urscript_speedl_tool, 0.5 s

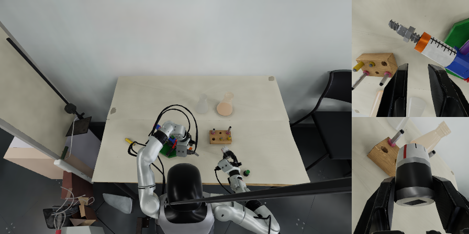R 243 937 354, -8 24 97, 69 -69 23, 38. L 43 891 393, 27 96 7, -94 25 23, 21. Camera 1053, -2 85 53, 100 3 0

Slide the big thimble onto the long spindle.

speedl(in_tool([0.088, -0.098, -0.032, 0.14, 0.37, -0.60]), a=5) # right
rq_move(255) # right
speedl(in_tool([0.000, 0.000, 0.000, 0.00, 0.00, 0.00]), a=5) # left
rq_move(186) # left
